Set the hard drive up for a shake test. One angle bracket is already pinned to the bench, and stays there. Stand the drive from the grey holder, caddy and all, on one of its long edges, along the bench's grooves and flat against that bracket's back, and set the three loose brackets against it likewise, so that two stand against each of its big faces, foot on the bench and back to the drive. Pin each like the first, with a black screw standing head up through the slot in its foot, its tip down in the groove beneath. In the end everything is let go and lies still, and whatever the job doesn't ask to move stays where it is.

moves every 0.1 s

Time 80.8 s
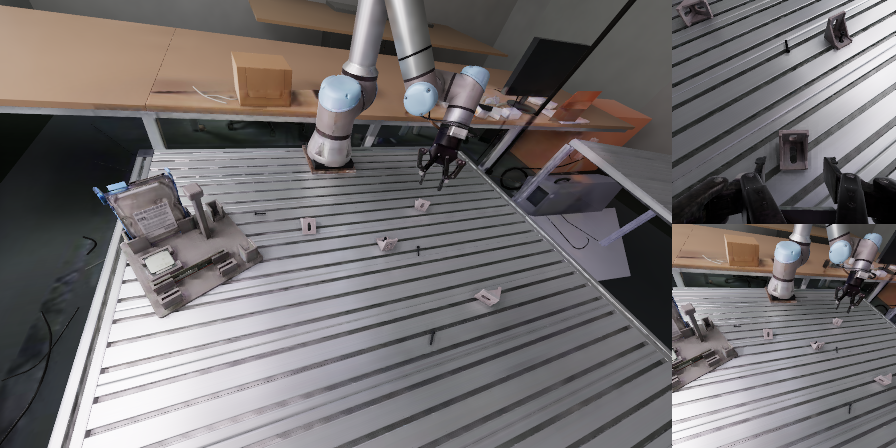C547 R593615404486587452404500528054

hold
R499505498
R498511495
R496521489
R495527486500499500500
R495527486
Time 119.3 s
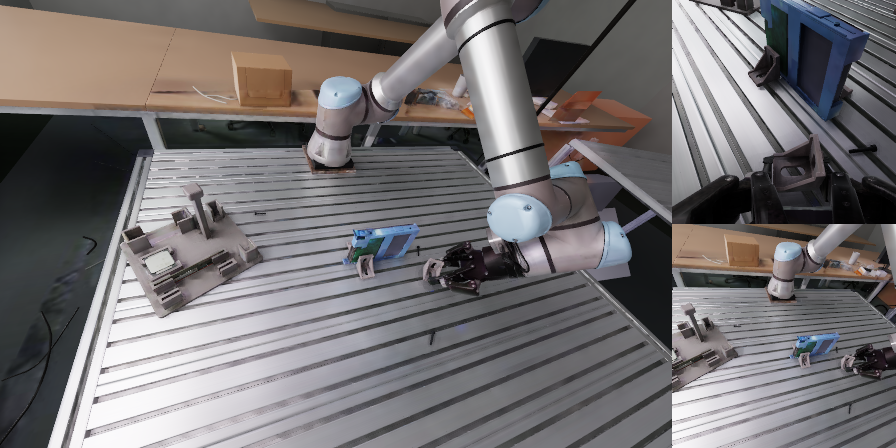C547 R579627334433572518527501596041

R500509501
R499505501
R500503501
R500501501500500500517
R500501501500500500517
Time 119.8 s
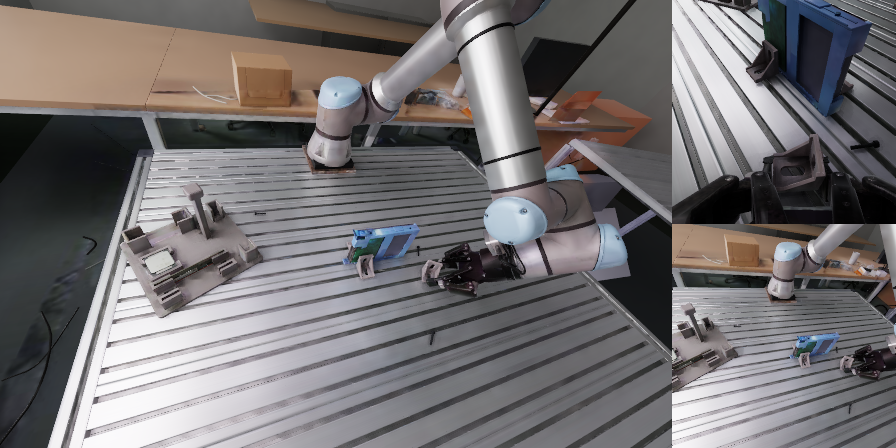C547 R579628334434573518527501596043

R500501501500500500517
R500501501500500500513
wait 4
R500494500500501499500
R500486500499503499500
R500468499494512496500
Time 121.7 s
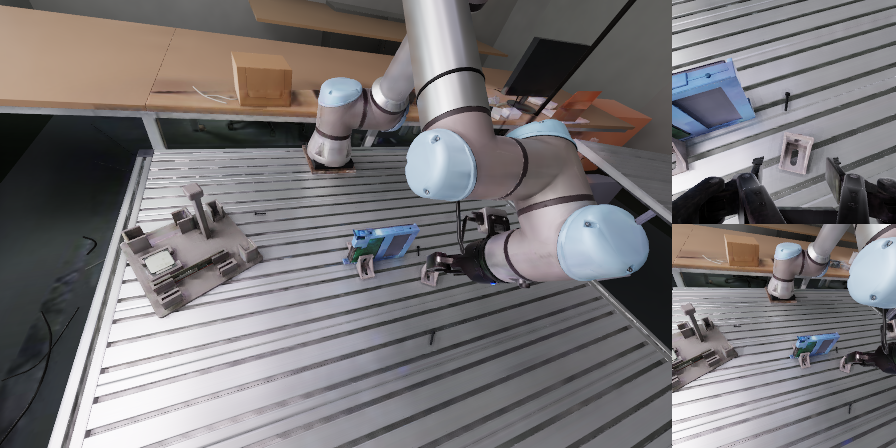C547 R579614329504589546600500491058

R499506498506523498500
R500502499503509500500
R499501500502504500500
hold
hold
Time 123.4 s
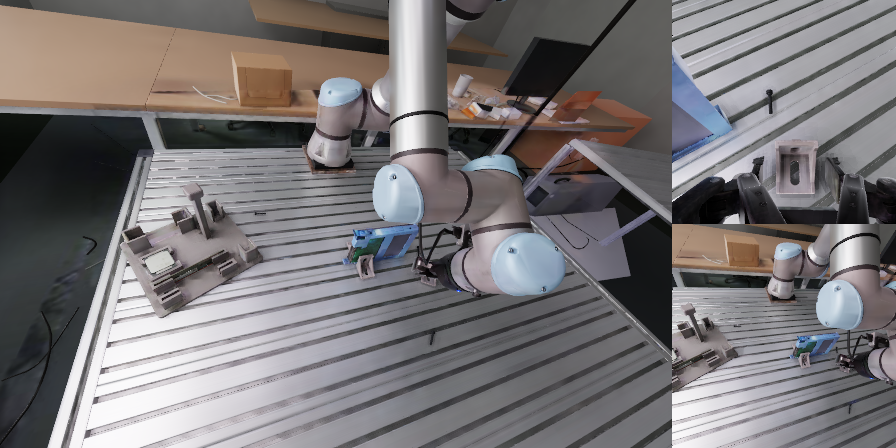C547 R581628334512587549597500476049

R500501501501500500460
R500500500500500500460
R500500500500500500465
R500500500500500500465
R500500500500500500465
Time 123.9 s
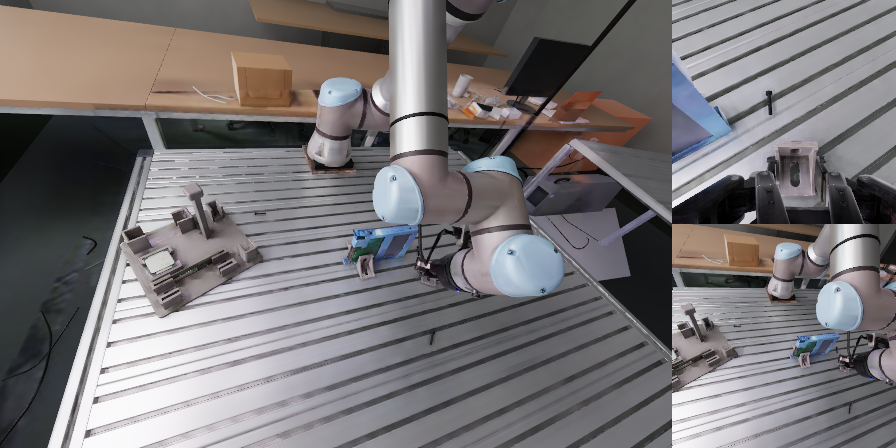C547 R581628334512586549597501476035

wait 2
R498497500499498500490
R495494501499496500490
R482488504499486500490
R471485506499478500490
R459488507499469500490
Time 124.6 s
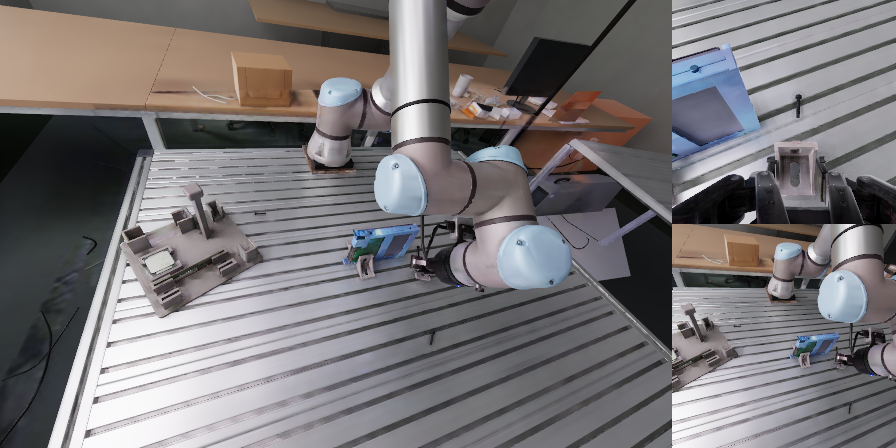C547 R575625335504587549600500491035

R455493508500466500490
R464500508501472500490
R475502505502480500490
R489503502501491500490
R495501501500496500490
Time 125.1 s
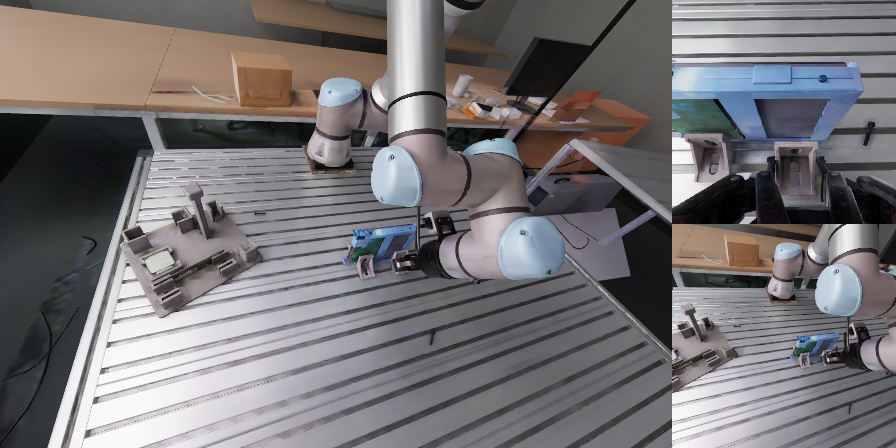C547 R561625338485586548596500529035

hold
hold
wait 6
R500502501
R500503502
R499506504
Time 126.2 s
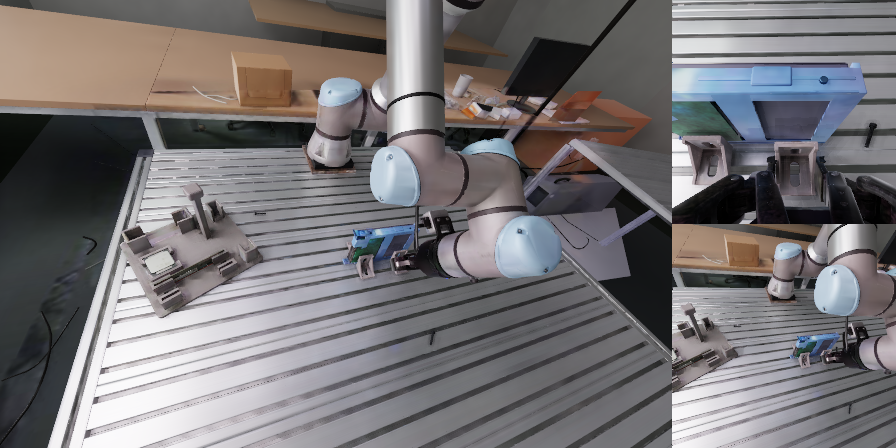C547 R560626339485587548596500529035

R499508506
R498508506
R498506505
R498503504
R499501502
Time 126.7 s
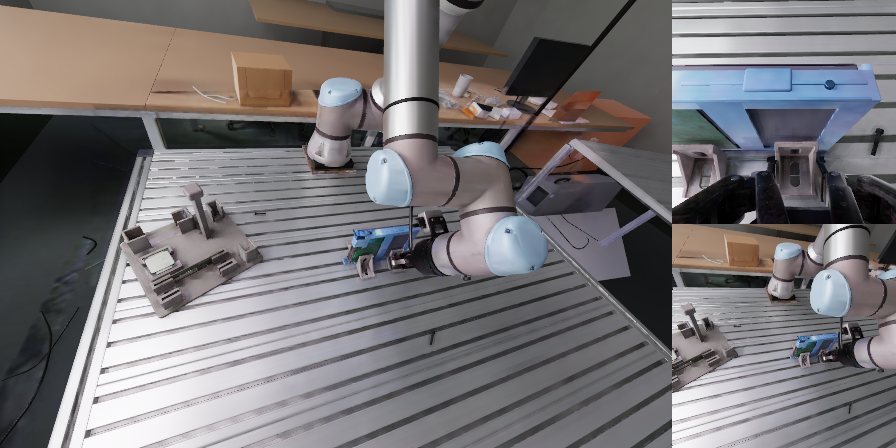C547 R560628341485587548596500529035

hold
hold
R500501500500500501515
R500501500500500501515
R500501500500500501515
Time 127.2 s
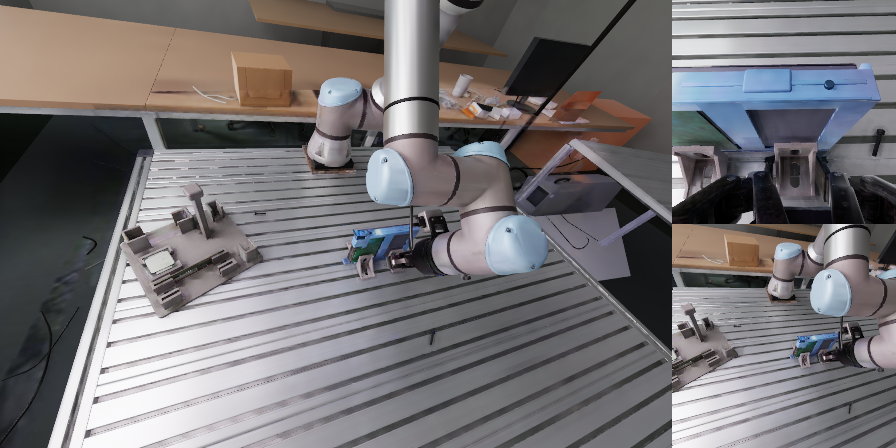C547 R560628341485586548596501529045

R500501500500500500511
hold
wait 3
R501495498
R502490496
R505481487496502501500
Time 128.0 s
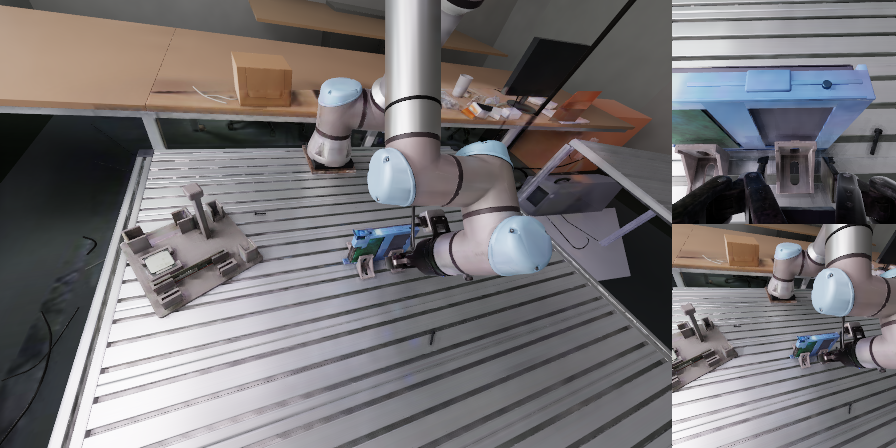C547 R560626340485586548596501529050

R507474481493503502500
R511474470481508505500
R514478463472512508500
R517486456460519509500
R519490453456522508500
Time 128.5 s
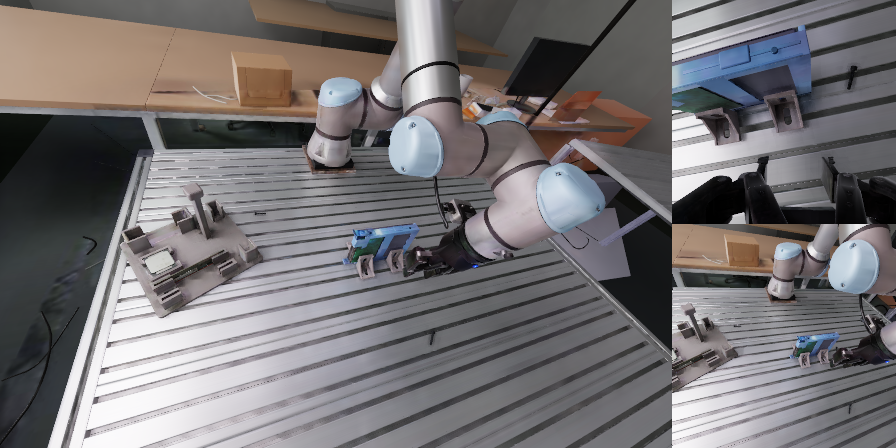C547 R566618325481597514598518506050

R519492453453523504500
R519491453453523501500
R517492457456520498472
R516494461460518496472
R511497473472512496473
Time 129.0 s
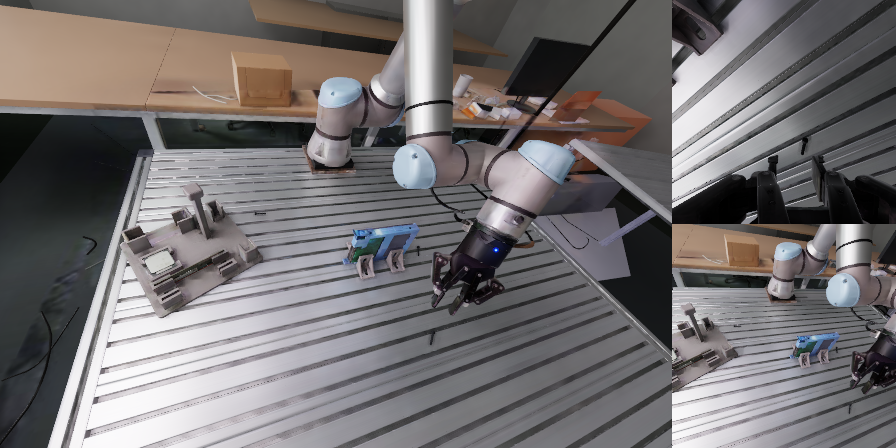C547 R573615306476588458594509466033

R508498482481508497489
R503499493492503499500
R502500498496501500500
hold
hold
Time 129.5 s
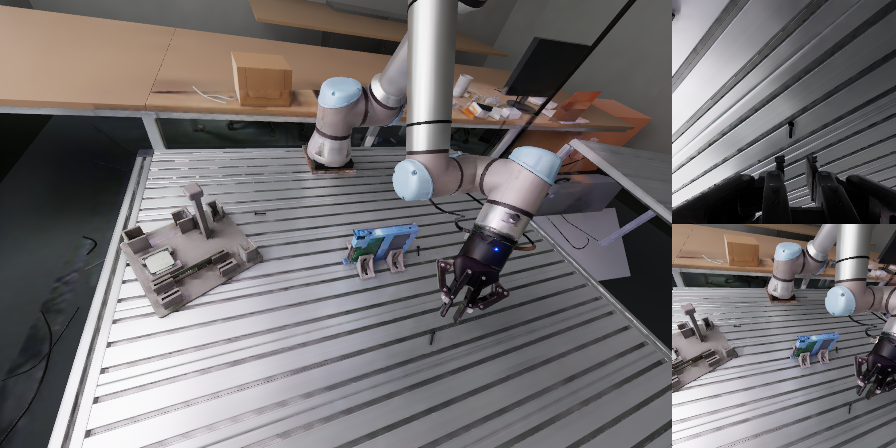C547 R575614301475580445591500459022

hold
hold
R499506499
R498512497
R496523494
R495529492
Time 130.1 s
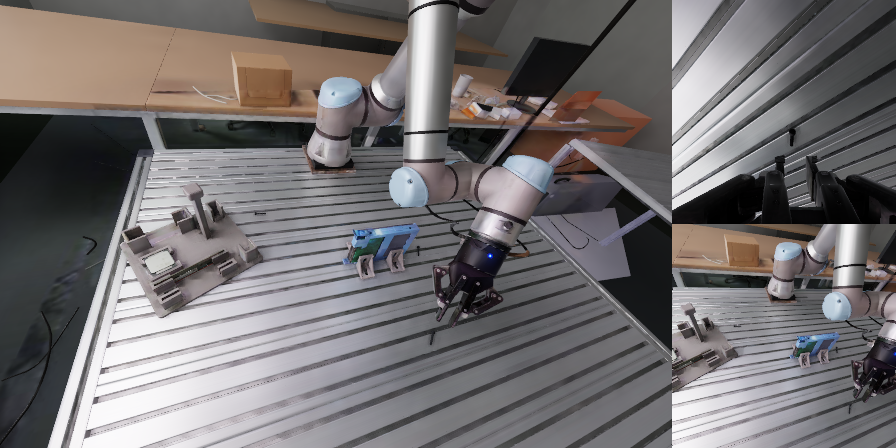C547 R574620300475580445591501459022

R496527493
R497521494500501499500
R498513496
R499511496
R500506497
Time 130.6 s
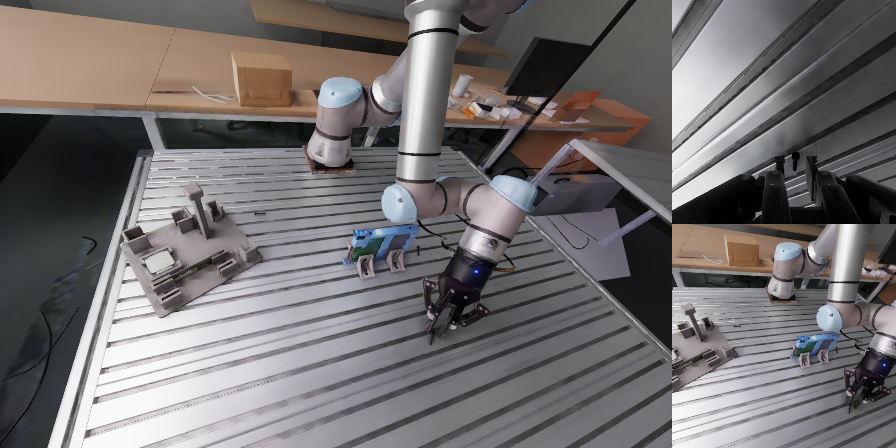C547 R573628298475580446591500458022

R499504497
R499501498
hold
R500500499500500500478
R500500499500500500478
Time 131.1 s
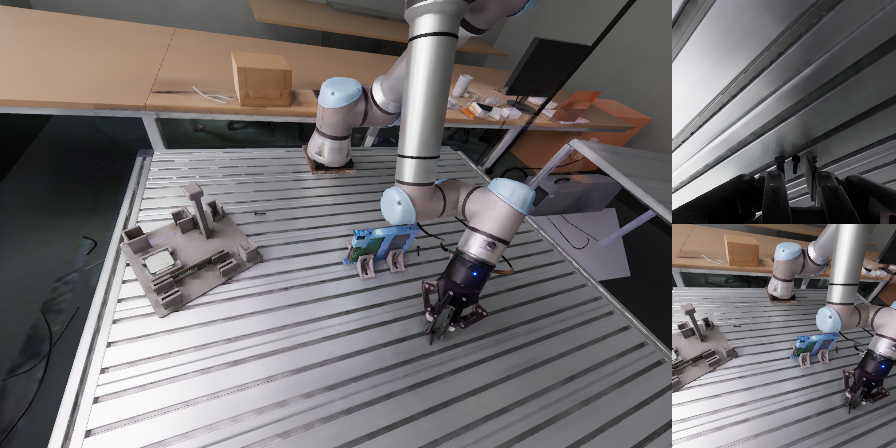C547 R573629298475580446591500458014

R500500499500500500479
R500500500500500500494
R500500500500500500494
R500500500500500500494
R500497500
R499493500501500501494
R495488505507498502494
R491483509513496503494
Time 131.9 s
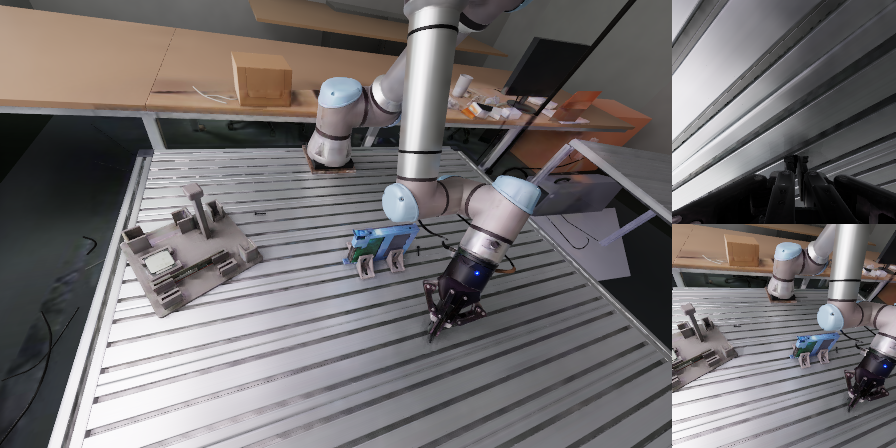C547 R573628298474581448591502458006

R483484517524493503494
R477487523532491504494
R471490529539488503494
R469491531542486503494
R468492532544485500494
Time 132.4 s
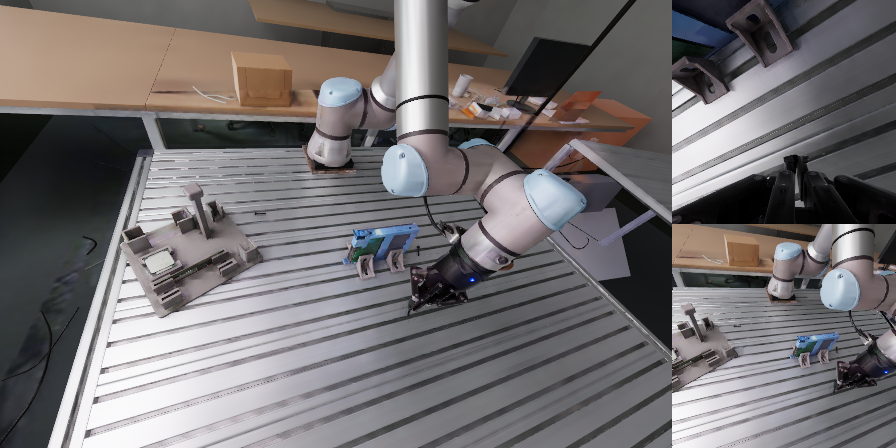C547 R560622311474597498596525485006

R467491533545485498494
R467493534546485494494
R466493534547486493494
R469494531543488491494
R472494529539490491494
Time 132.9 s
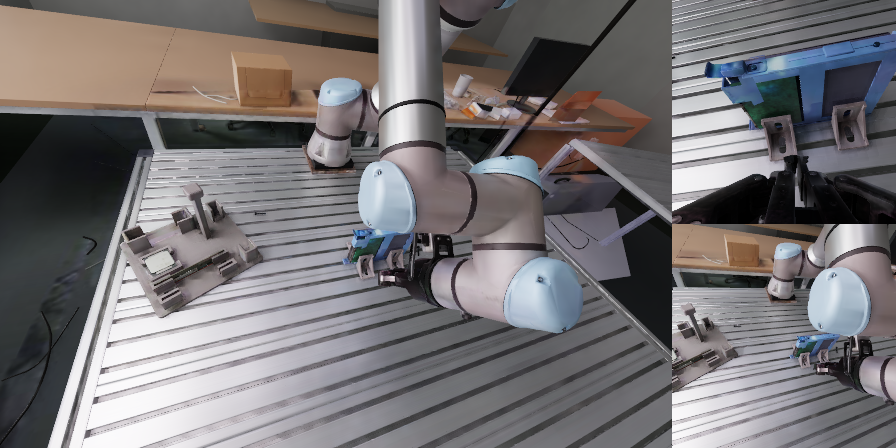C547 R545619327477578558597512522006

R480495520527493492494
R487497513519496494494
R494499506508498497494
R498500503503499499494
hold
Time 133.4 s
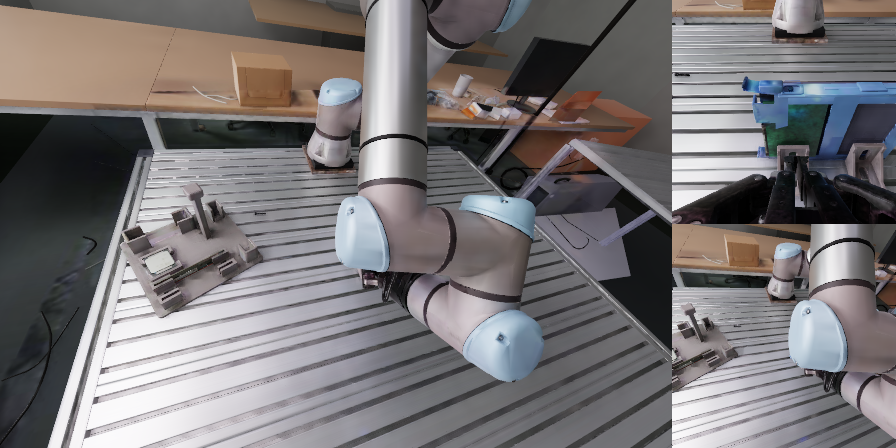C547 R541618331478565573596500529006

hold
hold
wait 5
R499502500
R499504500
R499510500
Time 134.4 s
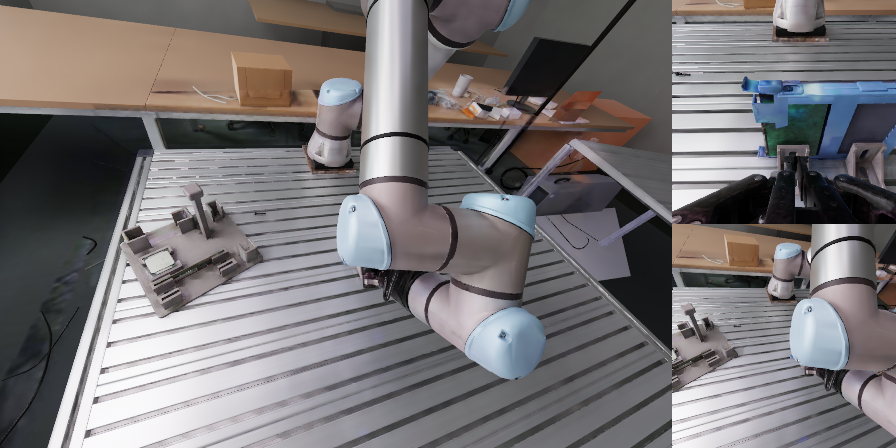C547 R541618331478565572596500529006

R499514500
R499517500
R499517501
R500514501
R500512501
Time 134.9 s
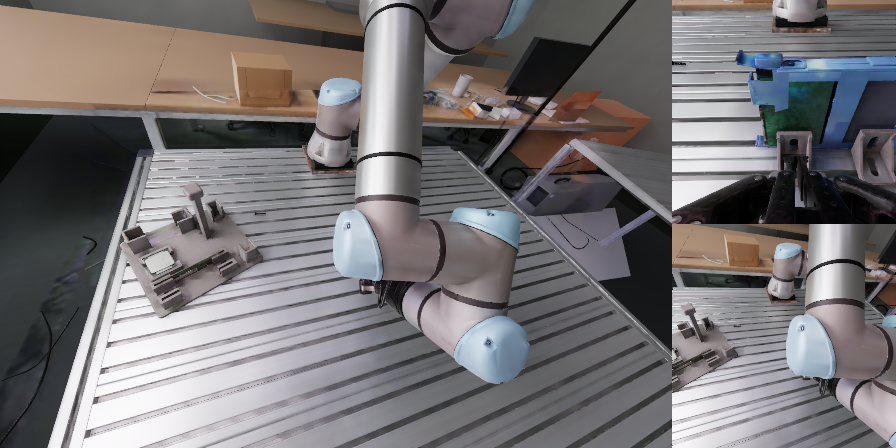C547 R541625331478565572596500529006

R500508500
R500506500
R500504501
R500503501
R500502501501500500514
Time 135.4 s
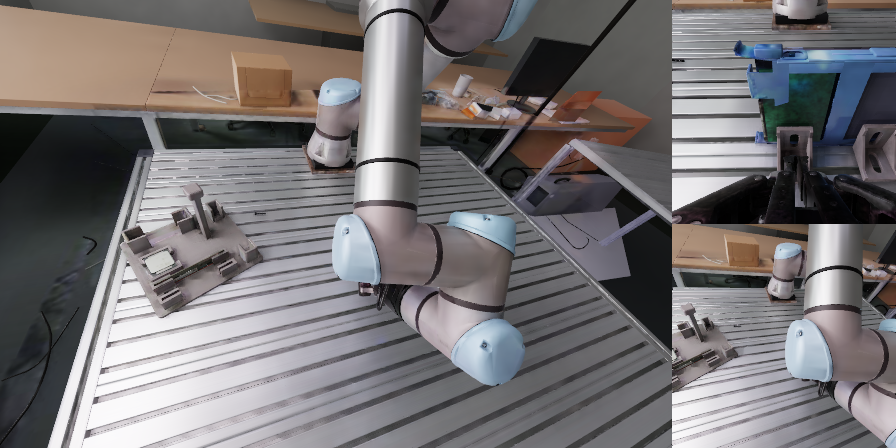C547 R541626331478565572596500529006

R500502501501500500506
R500502500501500500506
hold
hold
hold
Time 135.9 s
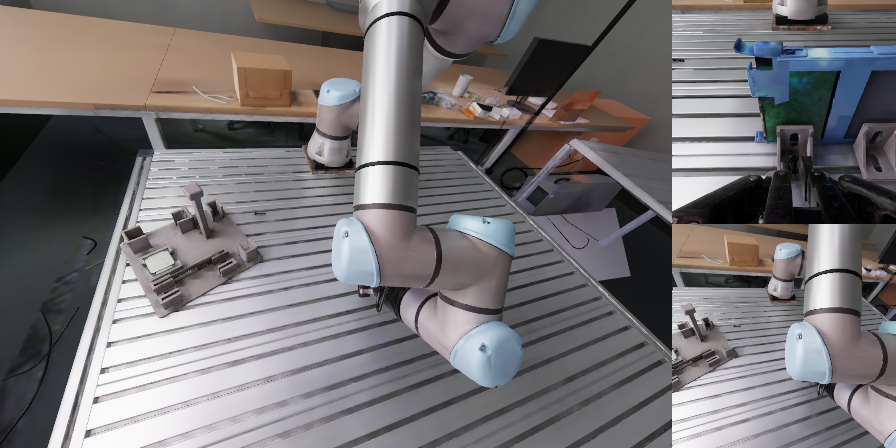C547 R541627331478565573596500529012

hold
hold
hold
hold
R500499501494500498488
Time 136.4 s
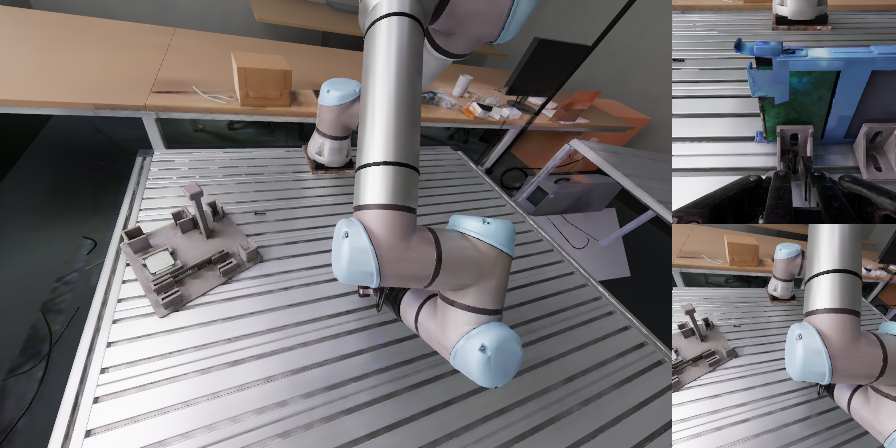C547 R541627331478565573596500529012

R500498502489500496488
R499495503478500493488
R499494502471500491500
R499494502473500492509
R500495501480500494509
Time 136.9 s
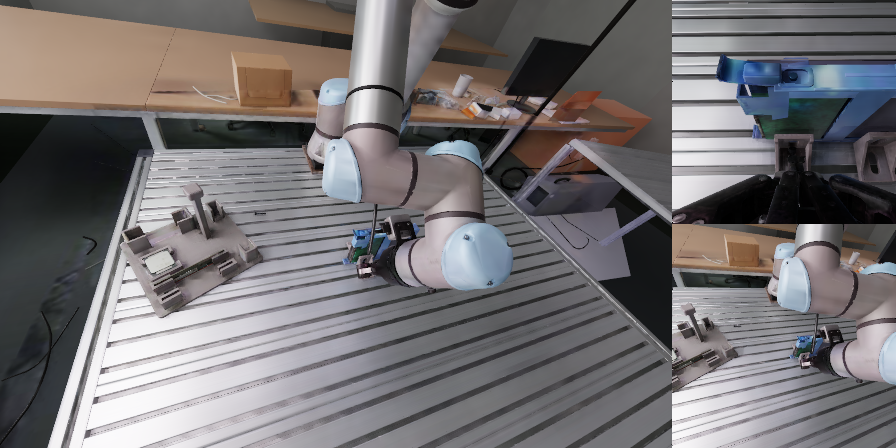C547 R541626332486588546596500529005

R500498500491500498509
R500498500496500499500
hold
hold
hold
hold
